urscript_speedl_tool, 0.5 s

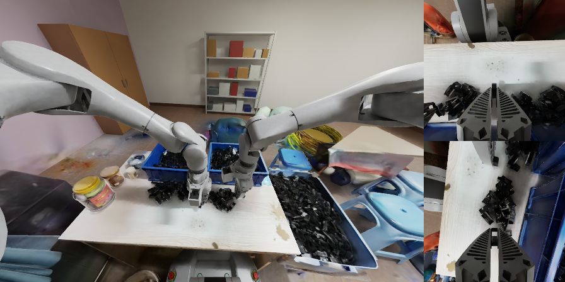R 140 579 328, 0 100 0, -13 0 99, 18. L -47 581 292, 0 100 -1, -100 0 7, 12. Base. Camera 643, 1 59 81, 100 -1 0

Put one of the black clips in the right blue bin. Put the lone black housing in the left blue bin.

speedl(in_tool([-0.009, 0.048, -0.130, -0.01, 0.00, 0.00]), a=5) # right
rq_move(255) # right
speedl(in_tool([-0.127, 0.099, -0.131, 0.00, -0.01, 0.00]), a=5) # left
rq_move(255) # left
set_base([0.001, 0.000, 0.000])
